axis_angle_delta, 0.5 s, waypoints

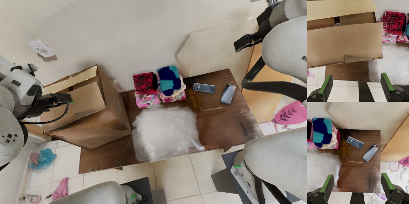R 357 -364 562, 48 0 -88, -3 -100 -1, 91. L 351 354 576, 48 -1 -88, 0 -100 1, 90. Camera -8 2 1003, 51 4 -86, -24 -95 -18

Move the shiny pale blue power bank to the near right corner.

right position: 6.0 -6.1 -20.6; rotation: -0.11 0.54 -0.83 20.6
